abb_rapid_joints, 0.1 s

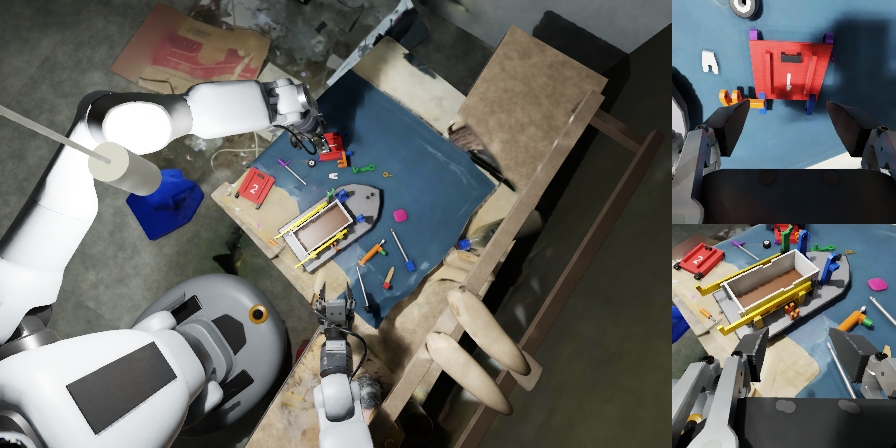R joints 40 41 -120 113 80 11 9, 442 -73 134, 45 63 -63, 81 -58 1, 59. L joints -32 -66 121 -49 65 -31 -20, 683 298 55, 29 -13 -95, 42 91 0, 73. Camera 463 -40 1087, 8 11 -99, 81 -59 0
T_ROB_R: MoveAbsJ [40.4,40.7,-120.1,113.4,79.8,11.1,9.0], vmax, fine, tool0;
T_ROB_R: g_MoveTo 59.0;
T_ROB_L: MoveAbsJ [-32.1,-66.1,120.9,-49.5,64.9,-30.9,-20.1], vmax, fine, tool0;
T_ROB_L: g_MoveTo 73.5;

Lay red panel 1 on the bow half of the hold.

T_ROB_R: g_MoveTo 59.3;
T_ROB_L: MoveAbsJ [-31.4,-67.0,122.8,-47.8,64.6,-29.3,-22.2], vmax, fine, tool0;
T_ROB_L: g_MoveTo 74.6;
